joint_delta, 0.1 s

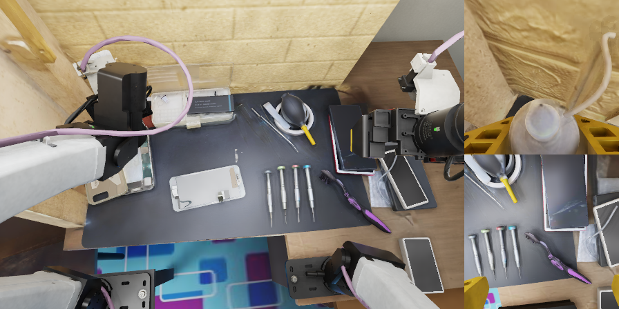R joints -19 63 66 -77 -3 -11, 196 -287 202, 28 -3 -96, -12 -99 -1, 93. L joints -20 91 38 13 -37 -26, 388 194 100, 78 36 -51, 41 -91 -1, 38. Camera 52 -4 570, 36 -7 -93, -8 -100 4

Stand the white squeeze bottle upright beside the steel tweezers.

R500500500500500500501 L452493497482478477494
